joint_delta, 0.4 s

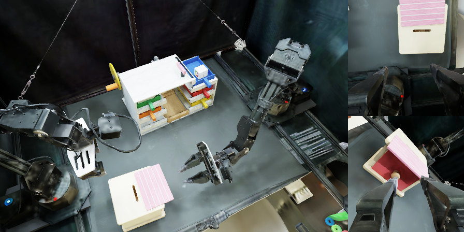R joints 28 24 29 -143 52 113, -171 61 123, 0 99 -13, 70 10 71, 34. L joints -35 -35 23 8 90 -32, -92 285 280, -1 -26 -96, -100 5 0, 67. Camera -447 227 889, 54 -25 -80, -43 -90 0

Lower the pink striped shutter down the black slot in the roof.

R468532509388547397501 L499503505504497499501
